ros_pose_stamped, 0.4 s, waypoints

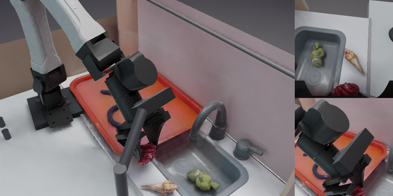R 152 -327 50, 18 -64 -75, -96 -27 0, 45. Camera -44 -704 557, 36 69 -63, 88 -47 0
pose: {position: {x: 0.1517, y: -0.3271, z: 0.0502}, orientation: {x: 0.743, y: -0.567, z: 0.284, w: 0.213}}
gripper: {position: 0.0453}

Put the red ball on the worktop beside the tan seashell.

pose: {position: {x: 0.1475, y: -0.3414, z: 0.0392}, orientation: {x: 0.719, y: -0.591, z: 0.283, w: 0.232}}
gripper: {position: 0.0355}
